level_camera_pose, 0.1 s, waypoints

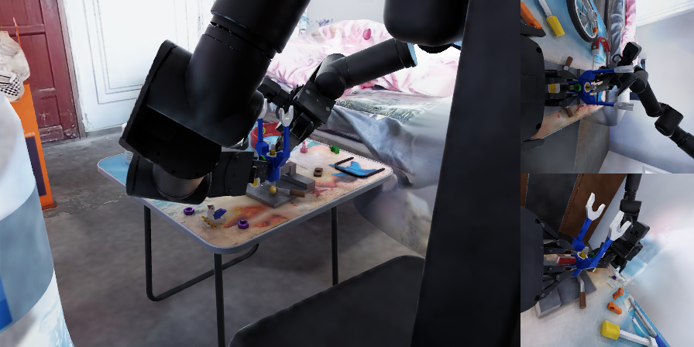R 46 381 978, -37 36 -86, -49 71 51, 24. L -6 384 916, 69 27 67, 69 1 -72, 24. Camera 461, 0 40 92, 100 0 0
R512595494463536414451571551024 L499596479569527567569501428024

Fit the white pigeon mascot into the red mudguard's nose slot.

R513594497463536414452572550026 L496595477569526567569501428024
